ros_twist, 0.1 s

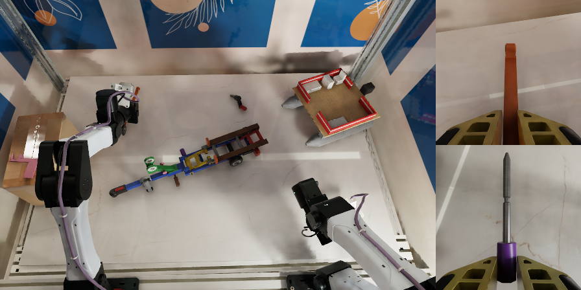R 166 -333 43, 17 -44 -88, -94 -34 -1, 13. L 601 281 46, 83 -13 -55, -16 -99 -1, 10. Camera -37 -10 905, 48 -1 -88, -2 -100 0

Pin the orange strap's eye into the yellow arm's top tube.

right_twist: {linear: {x: 0.023, y: 0.073, z: 0.032}, angular: {x: 0.20, y: -0.15, z: 0.38}}
right_gripper: {position: 0.000}
left_twist: {linear: {x: -0.034, y: -0.070, z: 0.087}, angular: {x: 0.10, y: 0.12, z: -0.27}}
left_gripper: {position: 0.000}
